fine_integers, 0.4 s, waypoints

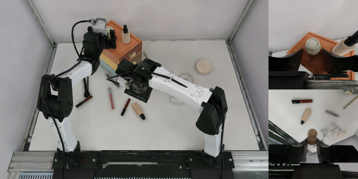R 243 -20 189, 27 6 -96, 89 -41 22, 31. L 571 166 238, 97 -24 -9, -24 -97 0, 77. Camera -173 7 949, 51 3 -86, 0 -100 -3
24266,-2012,18895,25272,16557,4004,3053,57121,16632,23817,21930,-2650,19997,7678

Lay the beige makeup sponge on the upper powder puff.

31443,-13205,21478,27788,7032,4644,2950,48734,15771,28369,22420,-6083,18892,5412
